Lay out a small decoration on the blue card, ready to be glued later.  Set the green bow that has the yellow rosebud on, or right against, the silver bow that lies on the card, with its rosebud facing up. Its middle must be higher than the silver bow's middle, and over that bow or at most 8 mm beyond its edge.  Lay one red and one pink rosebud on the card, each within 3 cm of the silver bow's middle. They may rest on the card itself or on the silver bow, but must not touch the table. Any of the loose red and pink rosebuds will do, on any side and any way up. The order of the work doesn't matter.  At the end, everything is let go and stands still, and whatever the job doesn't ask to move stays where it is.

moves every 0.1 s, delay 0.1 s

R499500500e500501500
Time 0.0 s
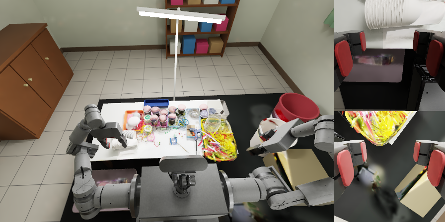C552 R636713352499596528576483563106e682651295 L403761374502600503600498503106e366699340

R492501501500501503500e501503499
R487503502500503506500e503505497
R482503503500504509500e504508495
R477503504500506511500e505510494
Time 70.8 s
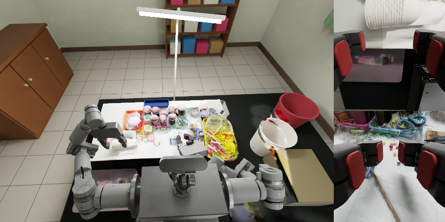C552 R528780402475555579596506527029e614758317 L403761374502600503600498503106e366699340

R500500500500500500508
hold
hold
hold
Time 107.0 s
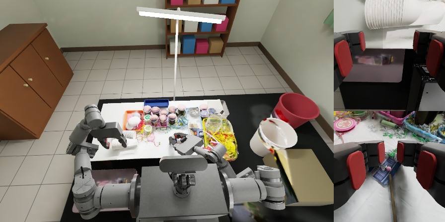C552 R510786404451560563579500561021e611761305 L403761374502600503600498503106e366699340

R500500500500500500508
R500500500500500500516
R500498500500500500508
R500496500500500500511
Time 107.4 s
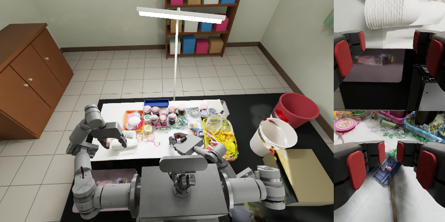C552 R511786404451561563579499561042e611761306 L403761374502600503600498503106e366699340

R501491498
R502487497
R501492498
R500498499
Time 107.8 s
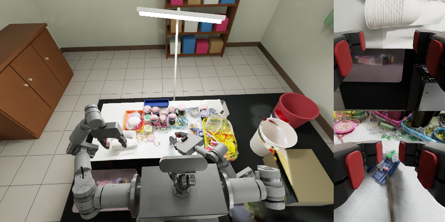C552 R512782404452561564580499561045e610761307 L403761374502600503600498503106e366699340

hold
hold
hold
R500500500500500500509
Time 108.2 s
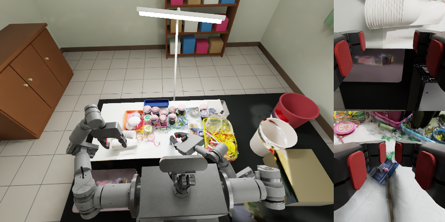C552 R512782404452561564579499561045e610761307 L403761374502600503600498503106e366699340

R500500500500500500505
hold
R500500500500500500505
R501500501500500500511
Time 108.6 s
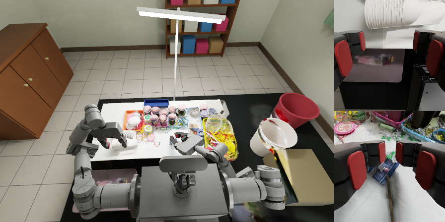C552 R512782404452561564579499561048e610761307 L403761374502600503600498503106e366699340

hold
hold
R499500500500500500509
R500500500500500500509
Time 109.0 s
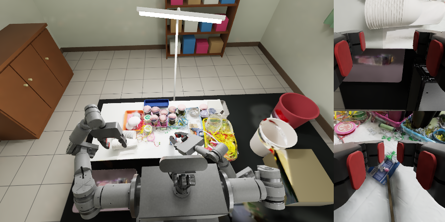C552 R512782403452561563579499561048e610761307 L403761374502600503600498503106e366699340

hold
hold
R499500500500500500509
R499500499500500500505
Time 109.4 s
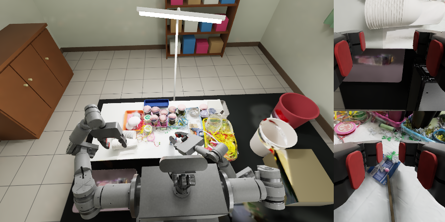C552 R512782403452561563579499561048e610761307 L403761374502600503600498503106e366699340

hold
R500500500500500500505
R500500500500500500512
hold
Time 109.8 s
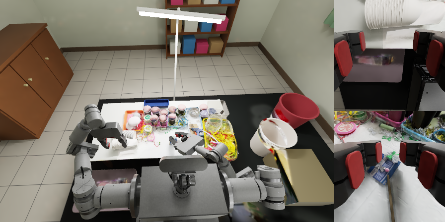C552 R512782403452561563579499561046e610761307 L403761374502600503600498503106e366699340

hold
R500500500500500500508
R500500500500500500509
hold
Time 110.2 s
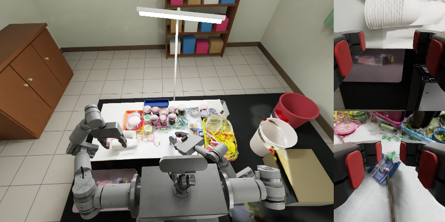C552 R512782403452561563579499561044e610761307 L403761374502600503600498503106e366699340

hold
R500500500500500500509
R504495506493503499540
R509490511486506498540
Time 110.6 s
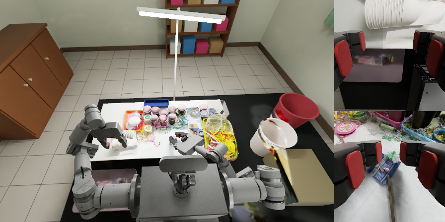C552 R513783403454565561580501560070e607759311 L403761374502600503600498503106e366699340

R506491510488505499538
R503495507492502500522
R504499505494502499505
R503499505495502499500
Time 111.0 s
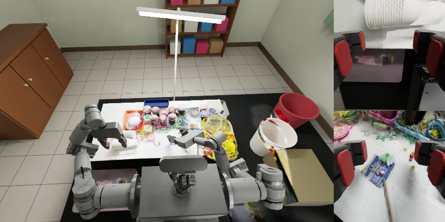C552 R515780408459573554584507554106e597752323 L403761374502600503600498503106e366699340

R503499505496502500500
R503499504496502500500
R501499503497501500500e500491513
R501500503497501500500e501492512
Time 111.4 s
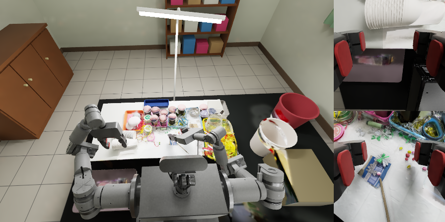C552 R516779410460576551585510552106e595749328 L403761374502600503600498503106e366699340

R501501502497501499500
R502501502497501499500
R501501502
R501501502498501500500
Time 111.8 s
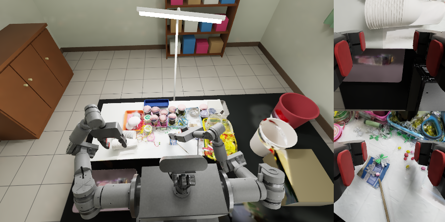C552 R517780411462578549586511550106e594746331 L403761374502600503600498503106e366699340

R502501502497501500500e502494509
R501501502e503494509
R500500502498500500500
R501501502
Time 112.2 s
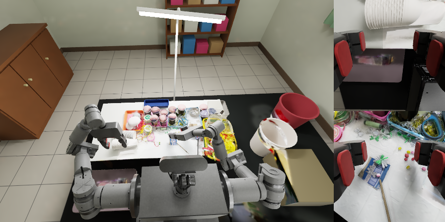C552 R517781412462580546586512549106e594744334 L403761374502600503600498503106e366699340

R501501502498501500500
R501501501
R501501502498501499500
R501501502
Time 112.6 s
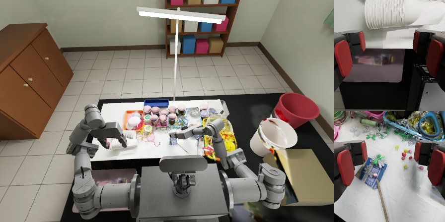C552 R518781413463582544587513548106e594743335 L403761374502600503600498503106e366699340

R501500502498501500500
R502501501
R501501501
Re503497504
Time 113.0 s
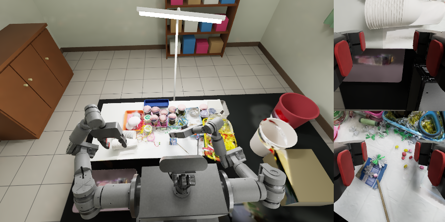C552 R518781413464583543587514547106e593741337 L403761374502600503600498503106e366699340

Re503497504
hold
hold
hold
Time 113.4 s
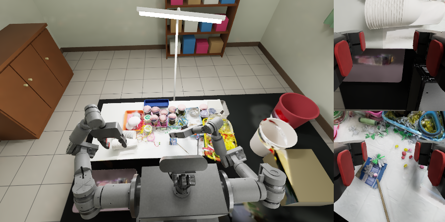C552 R518782413464583543587514546106e594741337 L403761374502600503600498503106e366699340

R497503504499500500500
R495506509
R496506508
R498506505
R499505503
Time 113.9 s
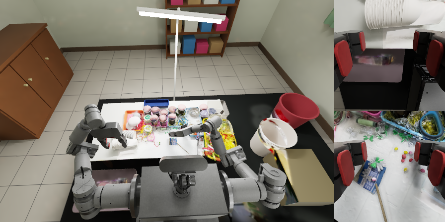C552 R517784416464583542587514546106e593741337 L403761374502600503600498503106e366699340

R499505502
R500504500
R500503499
R501501498500501499500
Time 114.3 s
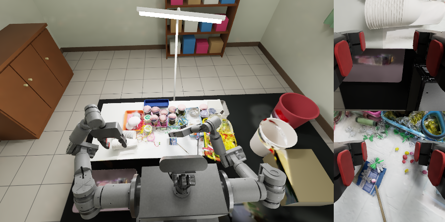C552 R516786416464583542587515547106e593741337 L403761374502600503600498503106e366699340

R501500496500502499500
R502500496500505500500
R501500496500507500500
R501500497500508500500
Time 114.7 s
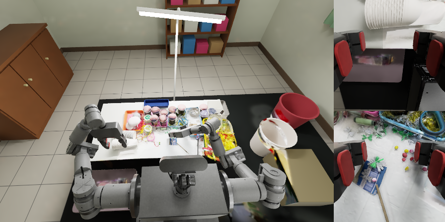C552 R517786415467583544590514540106e592742335 L403761374502600503600498503106e366699340

R501500498500509500500
R501500498500510500500
R500500498500511500500e494497501
R500500496500509500500e496497502
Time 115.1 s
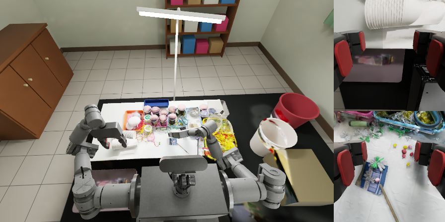C552 R518786414474583549595514526106e588742334 L403761374502600503600498503106e366699340

R501500495500507500500
R500500494500506500500
R500500494500505500500
R499500492
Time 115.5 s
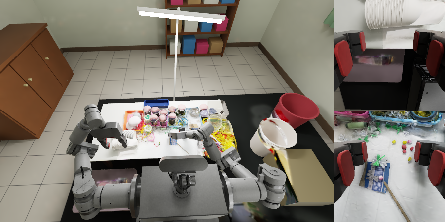C552 R518786412478583551597515518106e586742333 L403761374502600503600498503106e366699340

R499500491e505500503
R500501491e507499505
R500500492
R500500493
